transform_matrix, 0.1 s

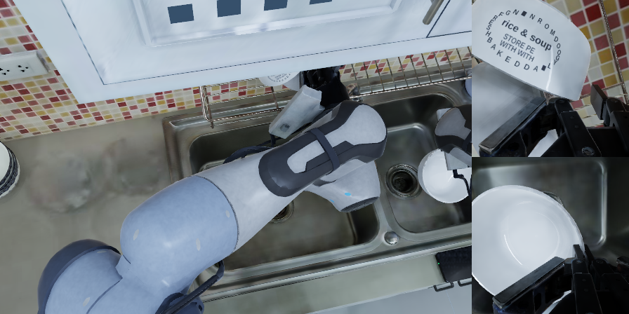R 488 -590 97, 22 3 -97, 97 -8 22, 4. L 659 -245 373, 100 -4 -4, 3 -37 93, 30. Camera 141 18 1113, 38 -8 -92, -20 -98 0
right matrix: 0.071 0.972 0.224 0.488 0.996 -0.080 0.031 -0.590 0.048 0.221 -0.974 0.097; gripper: 0.004
left matrix: 0.049 0.028 0.998 0.659 0.929 -0.367 -0.035 -0.245 0.366 0.930 -0.044 0.373; gripper: 0.030

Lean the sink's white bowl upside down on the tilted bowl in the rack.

right matrix: 0.070 0.972 0.222 0.488 0.996 -0.079 0.031 -0.590 0.048 0.219 -0.974 0.097; gripper: 0.000
left matrix: 0.059 0.060 0.996 0.616 0.920 -0.391 -0.031 -0.236 0.388 0.918 -0.078 0.380
